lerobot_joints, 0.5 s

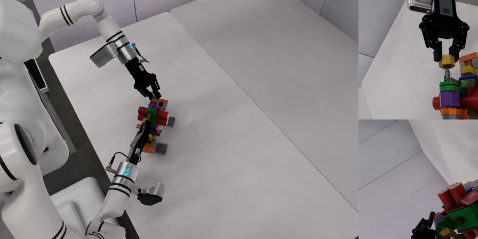R joints 0 104 -158 -62 31 -57 113, 292 -37 158, 71 70 1, -35 37 -86, 23. L joints -26 -110 86 82 111 79 -48, 368 45 163, 20 -72 -66, -50 50 -70, 22. Camera 115 -540 935, 29 50 -82, 86 -51 0
{"right_j1.pos": -0.4, "right_j2.pos": 104.5, "right_j3.pos": -157.9, "right_j4.pos": -61.7, "right_j5.pos": 30.9, "right_j6.pos": -57.1, "right_j7.pos": 113.0, "right_grip.pos": 36, "left_j1.pos": -26.1, "left_j2.pos": -110.0, "left_j3.pos": 86.1, "left_j4.pos": 81.5, "left_j5.pos": 111.2, "left_j6.pos": 78.7, "left_j7.pos": -48.2, "left_grip.pos": 34}

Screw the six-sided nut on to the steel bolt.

{"right_j1.pos": -4.6, "right_j2.pos": 106.2, "right_j3.pos": -150.0, "right_j4.pos": -63.0, "right_j5.pos": 19.3, "right_j6.pos": -53.3, "right_j7.pos": 74.3, "right_grip.pos": 17, "left_j1.pos": -26.1, "left_j2.pos": -110.0, "left_j3.pos": 86.1, "left_j4.pos": 81.5, "left_j5.pos": 111.2, "left_j6.pos": 78.7, "left_j7.pos": -48.2, "left_grip.pos": 14}
